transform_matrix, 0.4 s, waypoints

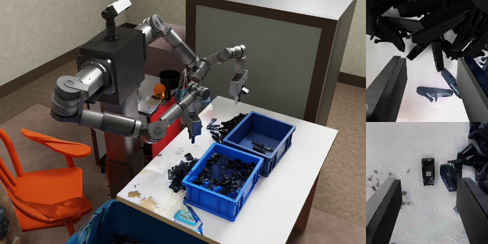R 353 81 106, 1 1 -100, 63 -78 0, 31. L 507 396 183, 1 0 -100, -12 -99 0, 28. Camera 874 -1473 1332, -28 78 -56, 94 34 0
right matrix: 0.779 0.627 0.007 0.353 0.627 -0.779 0.007 0.081 0.009 -0.001 -1.000 0.106; gripper: 0.031
left matrix: 0.992 -0.125 0.009 0.507 -0.125 -0.992 0.000 0.396 0.009 -0.001 -1.000 0.183; gripper: 0.028

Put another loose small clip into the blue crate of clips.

right matrix: 0.783 0.622 -0.009 0.344 0.622 -0.783 0.002 0.081 -0.005 -0.007 -1.000 0.071
left matrix: 0.992 -0.125 0.008 0.507 -0.125 -0.992 0.001 0.395 0.008 -0.002 -1.000 0.183; gripper: 0.029
